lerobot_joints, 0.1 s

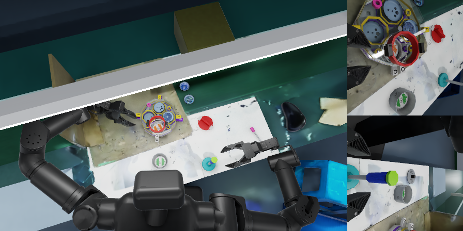R joints 16 -71 4 -90 -39 -29 93, 258 -299 165, -29 83 -48, 94 33 0, 65. L joints 68 125 41 -93 54 -7 -51, 430 182 152, -11 -65 -75, -99 14 2, 34. Camera 76 -48 1329, 32 1 -95, 6 -100 1
{"right_j1.pos": 16.0, "right_j2.pos": -70.6, "right_j3.pos": 3.6, "right_j4.pos": -90.5, "right_j5.pos": -39.4, "right_j6.pos": -28.7, "right_j7.pos": 92.9, "right_grip.pos": 60, "left_j1.pos": 68.2, "left_j2.pos": 125.0, "left_j3.pos": 40.8, "left_j4.pos": -92.8, "left_j5.pos": 54.0, "left_j6.pos": -7.4, "left_j7.pos": -50.9, "left_grip.pos": 31}

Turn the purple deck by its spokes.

{"right_j1.pos": 15.3, "right_j2.pos": -72.2, "right_j3.pos": 6.0, "right_j4.pos": -90.1, "right_j5.pos": -40.5, "right_j6.pos": -30.2, "right_j7.pos": 91.4, "right_grip.pos": 60, "left_j1.pos": 74.5, "left_j2.pos": 130.4, "left_j3.pos": 41.1, "left_j4.pos": -83.1, "left_j5.pos": 54.0, "left_j6.pos": -7.4, "left_j7.pos": -47.5, "left_grip.pos": 31}
